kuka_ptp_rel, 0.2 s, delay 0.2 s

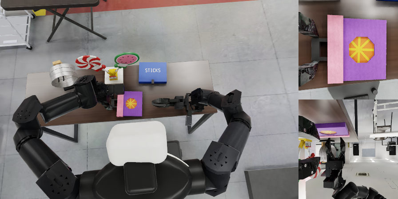R joints -60 -39 114 -58 52 -30 -68, 380 -78 97, 10 99 1, 0 -1 100, 39. L joints -78 44 -104 -101 24 46 -45, 422 154 37, -3 -18 -98, -99 11 1, 52. Camera 38 -32 1269, 30 -2 -95, -11 -99 -1

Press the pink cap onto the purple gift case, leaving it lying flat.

R: PTP_REL {A1 0.03, A2 -0.02, A3 -0.02, A4 -0.02, A5 -0.05, A6 0.01, A7 -0.02}
R: GRIP(40.2)
L: PTP_REL {A1 -0.09, A2 -0.36, A3 -0.08, A4 0.16, A5 -0.05, A6 0.37, A7 -0.13}
L: GRIP(69.9)
